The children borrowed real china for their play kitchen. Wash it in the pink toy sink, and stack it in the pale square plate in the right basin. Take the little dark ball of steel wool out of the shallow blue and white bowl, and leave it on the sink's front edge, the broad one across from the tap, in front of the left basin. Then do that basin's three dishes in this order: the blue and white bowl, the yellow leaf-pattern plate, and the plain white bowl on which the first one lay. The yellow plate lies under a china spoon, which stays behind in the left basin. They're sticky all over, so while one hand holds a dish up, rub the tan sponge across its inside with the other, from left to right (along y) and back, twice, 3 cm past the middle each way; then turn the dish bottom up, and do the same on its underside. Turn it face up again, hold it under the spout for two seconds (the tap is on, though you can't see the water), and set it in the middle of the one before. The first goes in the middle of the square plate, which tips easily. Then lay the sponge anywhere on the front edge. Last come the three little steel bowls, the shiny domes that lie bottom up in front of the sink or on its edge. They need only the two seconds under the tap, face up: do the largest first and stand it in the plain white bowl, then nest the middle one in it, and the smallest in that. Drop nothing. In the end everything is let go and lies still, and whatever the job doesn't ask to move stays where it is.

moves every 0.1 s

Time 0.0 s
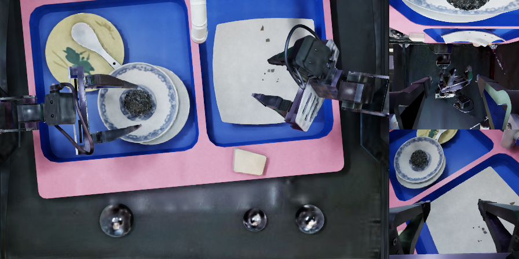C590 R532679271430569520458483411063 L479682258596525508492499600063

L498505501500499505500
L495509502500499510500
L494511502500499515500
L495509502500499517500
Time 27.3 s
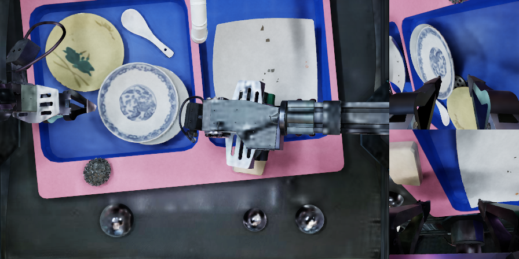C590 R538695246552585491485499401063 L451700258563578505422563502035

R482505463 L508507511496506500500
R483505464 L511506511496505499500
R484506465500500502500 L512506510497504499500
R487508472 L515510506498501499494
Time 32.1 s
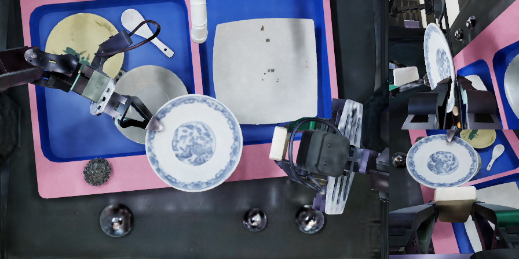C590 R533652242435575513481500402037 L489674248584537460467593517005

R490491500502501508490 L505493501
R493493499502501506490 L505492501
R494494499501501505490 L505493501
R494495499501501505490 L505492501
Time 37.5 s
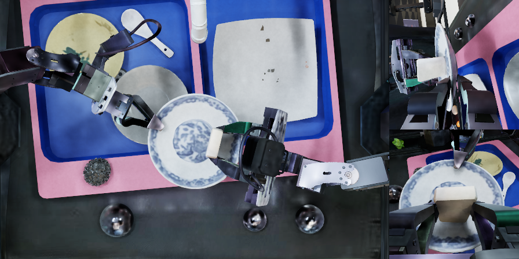C590 R510669242418554518477498403036 L489675248584537461467593517005

R511504498 L503490498
R496507498 L502491498
R479511499 L502491498
R466507500 L502491499
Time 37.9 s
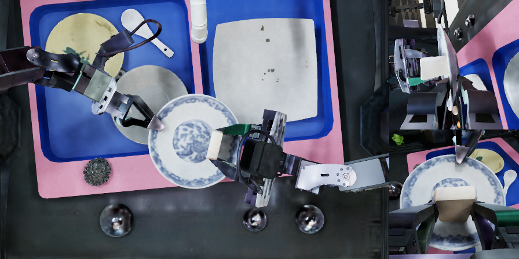C590 R508671241418555518478500402036 L489675248584537461467593517007

R468503501 L503491499
R467499502 L503490499499500497494
R463496503 L503490500499499497493
R470495504 L503491499499499497493
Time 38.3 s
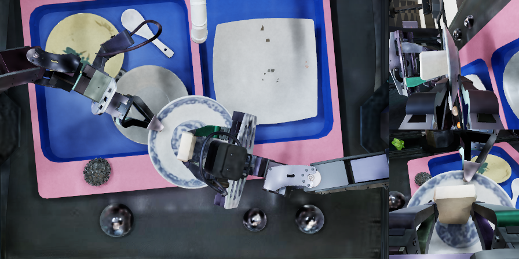C590 R496671241419555518478500402036 L489675248584538460467593518008

R476495503 L504489499498499497493
R480494503 L504489499498499497493
R493497502 L504489499498499497493
R506502502 L504489499498499497493
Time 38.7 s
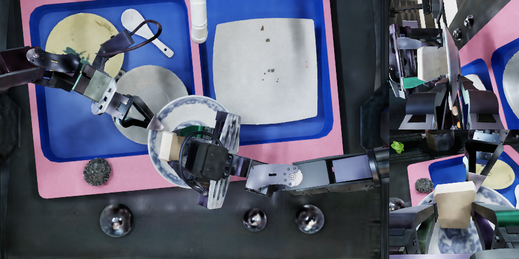C590 R491671240418555518478499402036 L489675248584538461467593518008

R523505502 L504489500498499497493
R537507502 L504490499498500497493
R532508501 L503489499499500497493
R534504499 L503491500
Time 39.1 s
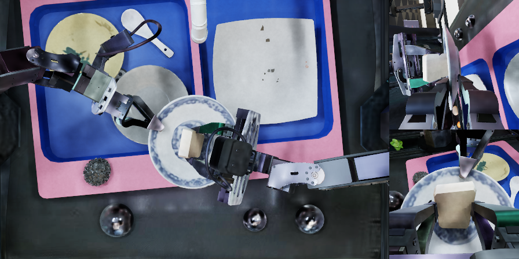C590 R500672242418555518477499403036 L489675248584537460467593517008

R539503499 L503490500
R534502499 L503491500
R527497498 L503491500
R524496498 L502492500
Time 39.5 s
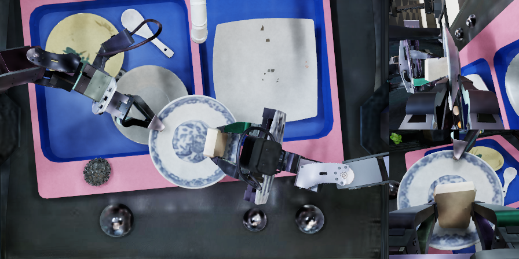C590 R510672242419555519477499403036 L490674248584537460468593517008

R510498499 L502493500
R495501498 L502493499
R477502499 L502493499
R465500500 L502493500
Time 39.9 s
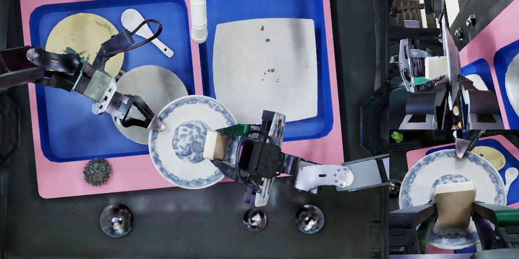C590 R508673241419555518478499402036 L490674248584537460468593517008

R468498502 L502492499
R466495503 L502492500
R463492503 L503491500498499498493
R470493503 L503491500498499497493
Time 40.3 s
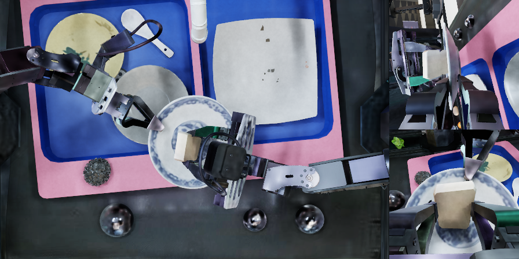C590 R496672240419555518478500402036 L489675248584537460467593518008

R477492505 L503491500498499498493
R480491503 L503491500498499498493
R485491502 L503491500498499498493
R492495503 L503491500498499497493
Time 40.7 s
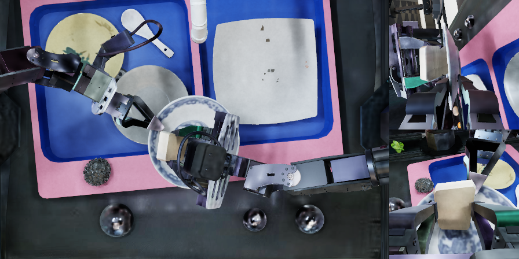C590 R491671240419556518478499402036 L489675248584537460467593518008

R500481503 L503491500498499497493
R504468503 L503491500498499497493
R522459503499501500490 L503492500
R538455503498501500490 L502494500
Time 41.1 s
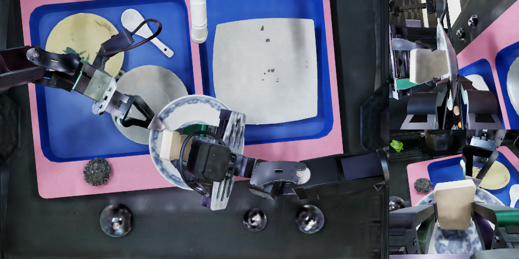C590 R494664242420557519478501402036 L490673248585536460468593516006

R545461502498501500490 L501494500501500498495
R546475498498501499490 L501495500501500499495
R545484496498500498490 L501496499501500499495
R533488495 L501495500
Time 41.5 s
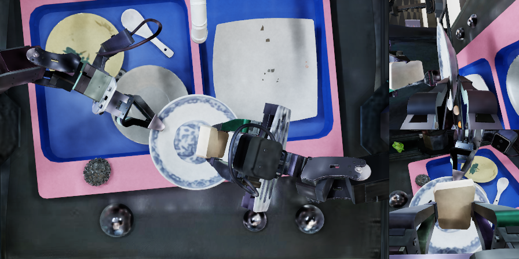C590 R507656243421559519476500403036 L490674248585536461468593516006

R533489497499499498490 L501494499
R537488497499499497490 L501494499
R542487498499499497490 L501494499
R532491497 L501494499
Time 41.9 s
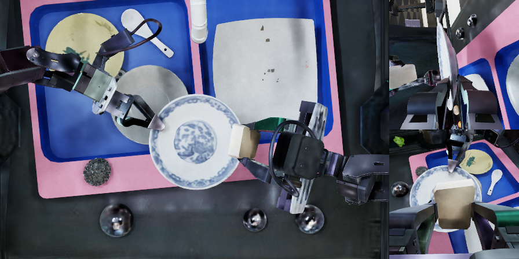C590 R520651243423562518476499403036 L490674248585536461468593516006

R529493497500499498490 L501495499
R528494497500499497490 L501494499
R527494497 L501494499
R523494498 L501493499
